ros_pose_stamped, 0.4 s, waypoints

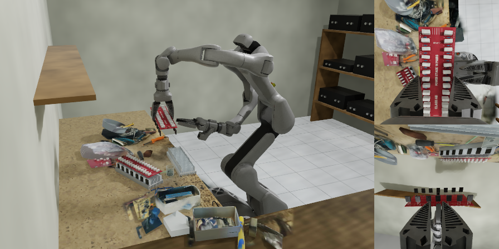R 384 -80 252, 97 -6 25, 9 99 -9, 34. L 489 -76 289, -1 -9 -100, -100 7 1, 105. Camera 980 1686 915, -32 -88 -34, -94 34 0
right_pose: {position: {x: 0.3845, y: -0.0800, z: 0.2516}, orientation: {x: -0.009, y: 0.613, z: -0.062, w: 0.788}}
right_gripper: {position: 0.0337}
left_pose: {position: {x: 0.4888, y: -0.0756, z: 0.2892}, orientation: {x: 0.683, y: -0.729, z: 0.028, w: 0.035}}
left_gripper: {position: 0.1053}

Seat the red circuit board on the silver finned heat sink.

right_pose: {position: {x: 0.3035, y: -0.1037, z: 0.2196}, orientation: {x: -0.017, y: 0.643, z: -0.037, w: 0.765}}
right_gripper: {position: 0.0344}
left_pose: {position: {x: 0.4524, y: -0.0457, z: 0.2019}, orientation: {x: 0.688, y: -0.723, z: -0.023, w: 0.054}}
left_gripper: {position: 0.0657}
